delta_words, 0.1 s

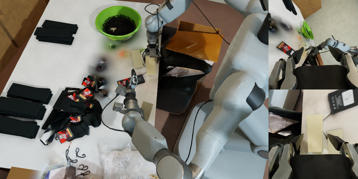R 127 1150 895, 0 98 -20, -100 0 -2, 83. L -12 939 648, -2 17 99, 37 -92 16, 82. Camera 1192, 1 86 51, 100 -1 0

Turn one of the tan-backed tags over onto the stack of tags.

R right 0 tipaway 0 close 1 L right 4 up 4 near 7 tipaway 8 cw 1 tipleft 3 close 1
